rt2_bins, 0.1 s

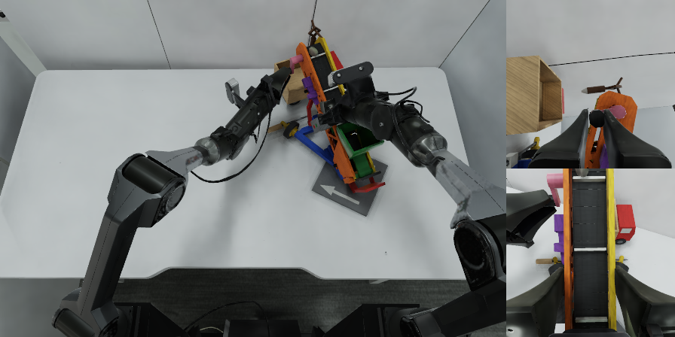R 458 -171 172, 65 25 -72, 38 -93 2, 54. L 544 -59 161, 79 -60 8, -11 0 99, 16. Camera 2 -3 847, 40 2 -92, 1 -100 -2

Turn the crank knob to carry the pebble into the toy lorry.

0 128 128 128 128 128 128 223 126 127 133 129 128 128 223
